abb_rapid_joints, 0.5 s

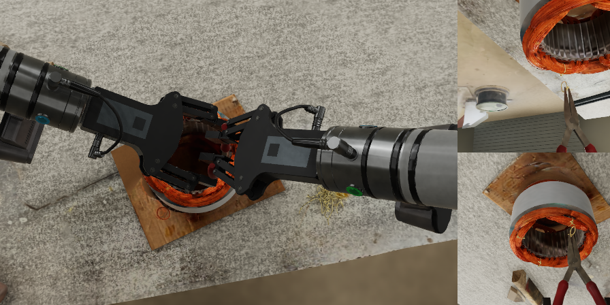R joints 62 81 -76 -108 -94 -95 1, 345 15 246, 28 71 -64, -94 35 -3, 16. L joints -72 -78 108 26 45 108 -272, 347 21 226, -32 -87 -38, 93 -35 3, 56. Camera 215 13 777, 23 -2 -97, -8 -100 0
T_ROB_R: MoveAbsJ [62.3,81.5,-76.0,-108.3,-94.2,-94.5,0.7], vmax, fine, tool0;
T_ROB_R: g_MoveTo 16.3;
T_ROB_L: MoveAbsJ [-72.5,-78.1,108.0,25.9,45.4,107.6,-272.3], vmax, fine, tool0;
T_ROB_L: g_MoveTo 55.6;

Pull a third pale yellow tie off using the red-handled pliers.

T_ROB_R: MoveAbsJ [52.5,80.4,-67.9,-109.4,-87.3,-96.0,-8.2], vmax, fine, tool0;
T_ROB_R: g_MoveTo 25.7;
T_ROB_L: MoveAbsJ [-69.2,-76.0,107.6,47.1,45.8,94.0,-285.7], vmax, fine, tool0;
T_ROB_L: g_MoveTo 30.0;
